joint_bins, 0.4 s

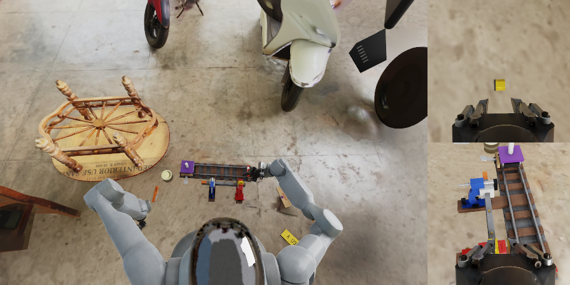R joints -22 48 -24 69 8 -14 -59, 509 -159 191, 10 57 -82, 99 -17 0, 20. L joints -23 -46 139 -84 106 -20 0, 244 490 71, -12 23 -97, 89 47 0, 40. Camera 46 17 1541, 47 1 -88, 0 -100 -1

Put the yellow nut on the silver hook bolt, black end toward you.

128 128 128 128 128 128 128 53 142 127 126 142 128 136 126 105
